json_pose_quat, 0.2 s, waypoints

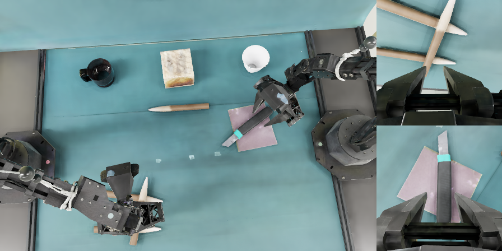R 94 -229 44, -33 49 -81, 83 56 0, 45. L -168 132 84, -1 -1 -100, 13 -99 1, 28. Camera -184 -9 965, 28 -1 -96, -7 -100 -1
{"right": {"position": [0.094, -0.229, 0.044], "rotation": [0.274, -0.447, -0.839, -0.146], "gripper": 0.045}, "left": {"position": [-0.168, 0.132, 0.084], "rotation": [0.007, 0.998, 0.066, -0.005], "gripper": 0.028}}

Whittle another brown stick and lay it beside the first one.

{"right": {"position": [0.099, -0.227, 0.047], "rotation": [0.269, -0.448, -0.839, -0.151], "gripper": 0.046}, "left": {"position": [-0.181, 0.142, 0.075], "rotation": [0.004, 1.000, 0.001, -0.002], "gripper": 0.029}}
